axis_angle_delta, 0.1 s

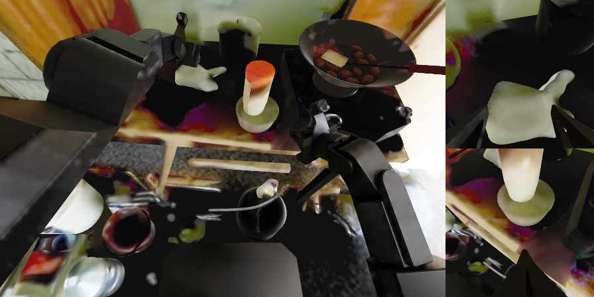R 516 -160 118, 71 40 -57, 48 -88 -2, 0. L 856 149 110, 68 -22 -70, -31 -95 -1, 72. Base. Camera 218 27 558, 50 0 -87, 0 -100 -1

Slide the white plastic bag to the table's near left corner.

right position: 0.0 0.0 -0.1; rotation: -0.37 0.53 -0.77 0.1
left position: 0.0 -0.1 -0.2; rotation: -0.25 0.90 0.35 0.5; gripper: 7.3
base: 0.0 0.0 0.0
